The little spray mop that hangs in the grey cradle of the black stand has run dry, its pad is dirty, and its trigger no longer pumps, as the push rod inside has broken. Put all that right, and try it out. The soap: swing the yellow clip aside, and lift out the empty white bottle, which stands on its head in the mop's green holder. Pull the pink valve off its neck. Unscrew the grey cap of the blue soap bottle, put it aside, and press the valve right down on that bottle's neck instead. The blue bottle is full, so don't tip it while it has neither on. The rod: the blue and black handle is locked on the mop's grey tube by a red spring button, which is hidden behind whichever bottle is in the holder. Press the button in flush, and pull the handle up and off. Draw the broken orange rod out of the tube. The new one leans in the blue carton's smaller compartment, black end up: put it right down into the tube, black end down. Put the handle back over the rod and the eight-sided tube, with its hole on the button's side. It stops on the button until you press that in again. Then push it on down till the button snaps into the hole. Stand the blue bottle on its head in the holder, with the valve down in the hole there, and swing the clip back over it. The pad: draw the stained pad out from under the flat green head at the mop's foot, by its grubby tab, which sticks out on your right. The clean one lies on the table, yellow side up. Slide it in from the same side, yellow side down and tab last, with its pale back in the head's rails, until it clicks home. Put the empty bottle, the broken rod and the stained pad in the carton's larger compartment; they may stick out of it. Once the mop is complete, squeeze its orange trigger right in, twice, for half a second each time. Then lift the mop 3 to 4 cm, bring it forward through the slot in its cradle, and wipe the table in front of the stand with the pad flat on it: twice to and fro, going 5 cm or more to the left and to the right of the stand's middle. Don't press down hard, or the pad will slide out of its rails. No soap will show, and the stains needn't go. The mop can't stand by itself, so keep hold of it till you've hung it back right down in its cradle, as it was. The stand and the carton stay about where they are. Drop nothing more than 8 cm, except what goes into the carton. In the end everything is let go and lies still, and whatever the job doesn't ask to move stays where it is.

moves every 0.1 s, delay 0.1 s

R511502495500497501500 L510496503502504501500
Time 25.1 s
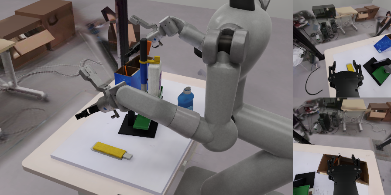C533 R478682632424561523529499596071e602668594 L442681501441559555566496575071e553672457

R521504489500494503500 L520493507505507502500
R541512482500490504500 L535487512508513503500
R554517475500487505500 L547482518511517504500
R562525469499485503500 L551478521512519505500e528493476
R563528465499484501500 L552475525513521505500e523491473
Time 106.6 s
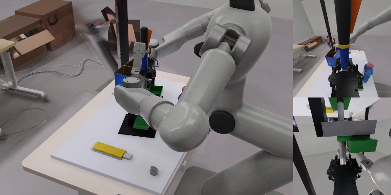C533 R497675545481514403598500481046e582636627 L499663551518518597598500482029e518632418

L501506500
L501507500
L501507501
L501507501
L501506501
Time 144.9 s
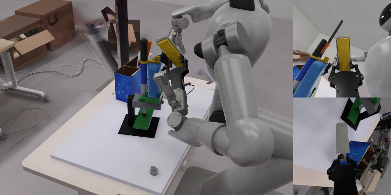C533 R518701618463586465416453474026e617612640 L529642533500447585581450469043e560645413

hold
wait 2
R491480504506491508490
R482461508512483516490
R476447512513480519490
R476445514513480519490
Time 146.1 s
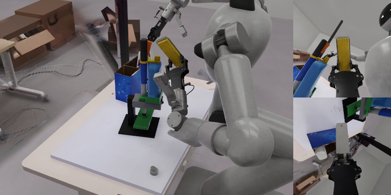C533 R503664629441574467473443422026e620606640 L529642533500447585581450469043e560645413

R492462525511482520490
R497474522512482520490
R498480519512482521490
R501490515512482520490
R502497513512482519490
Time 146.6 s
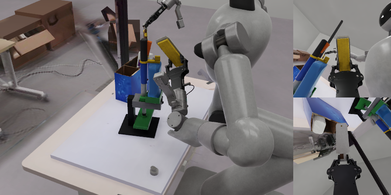C533 R500648639429557459522462410026e621605640 L529642533500447585581450469043e560645413

R503504510512483519490
R503507507512484518490
R503509503510488513490
R502508502507491510490
R500513499503495505490
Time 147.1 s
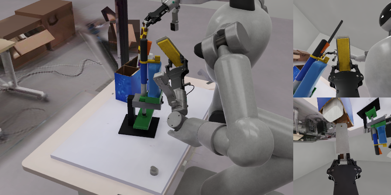C533 R501647643426544450553494416026e620607640 L529642533500447585581450469043e560645413

R498519497
R497521495
R498521496
R498522496
R497522495
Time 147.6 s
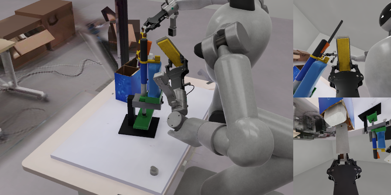C533 R499655642426543448556497417026e618609640 L529642533500447585581450469043e560645413

R497521495
R497521495
R499514497
R501507498
R501502500
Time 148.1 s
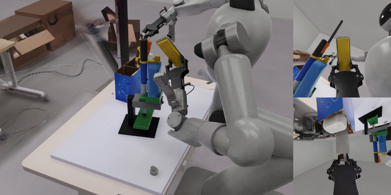C533 R498663640426543448556496417026e616611640 L529642533500447585581450469043e560645413

R501502500
R501502500
R501502500
R501502500
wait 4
R499503499
R499506499
R498508498
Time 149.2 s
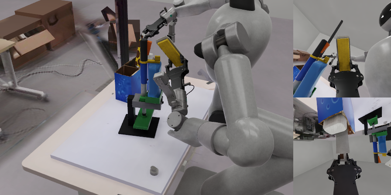C533 R498664640426543448556496417026e615612640 L529642533500447585581450469043e560645413

R498508498
R498507498
R498507498
R498505498
R498505498
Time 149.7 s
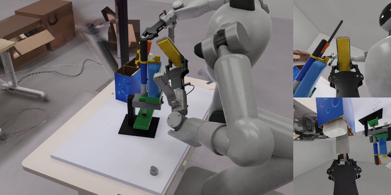C533 R497667640426543448556496417026e614613640 L529642533500447585581450469043e560645413

R498506499
R498508498
R498508498
R498507498
R498507498
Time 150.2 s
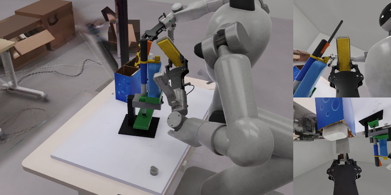C533 R497670639426543448556496417026e613614640 L529642533500447585581450469043e560645413

R499505498
R499505498
R498506499
R498508498
R498508498
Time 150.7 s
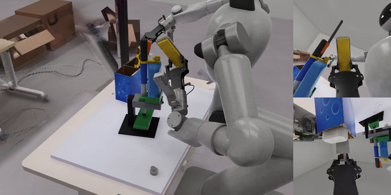C533 R496673639426543448556496417026e612615640 L529642533500447585581450469043e560645413

R498508498
R498507498
R499505498
R498505498
R498506498
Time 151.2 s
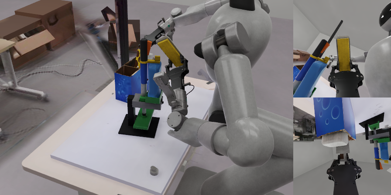C533 R496676638426543448556496417026e611616640 L529642533500447585581450469043e560645413

R498507498
R498507498
R498508498
R498508498
R499505499
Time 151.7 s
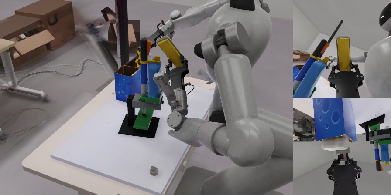C533 R495680637426543448556496417026e609618639 L529642533500447585581450469043e560645413

R499502499
hold
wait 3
R500500500500500500521
R500500500500500500521
R500500500500500500519
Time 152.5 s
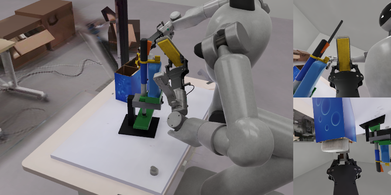C533 R495681637426543448556496417034e609618639 L529642533500447585581450469043e560645413

R500500500500500500505
hold
hold
hold
R506496505502500497500
R513493509503500495500
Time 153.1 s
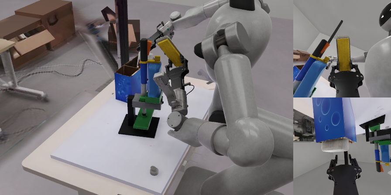C533 R495681637427544448556496417046e609618639 L529642533500447585581450469043e560645413

R516488513504500495500
R516488513505500495500
R510489503498502494500
R505490492492504493500
R504489479485506489500
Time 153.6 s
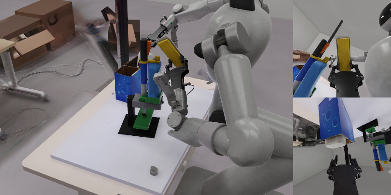C533 R501677640431552450554491416046e614613640 L529642533500447585581450469043e560645413

R504486473480508486500
R504486470479510483500
R505486470480511481500
R506486469482511480500
R505487469483511479500
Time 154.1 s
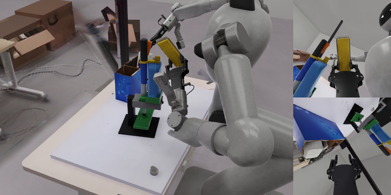C533 R503672626437553443528447420046e616611640 L529642533500447585581450469043e560645413

R505488468483511478500
R506489468484510478500
R507490467484509477500
R507491467484508477500
R509494465484507477500
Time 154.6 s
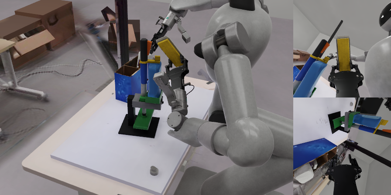C533 R506668610448557437485421441046e617609640 L529642533500447585581450469043e560645413

R512497463483507477500
R516497463482507478500
R519498464481507479500
R524498467480507480500
R528498469479508480500
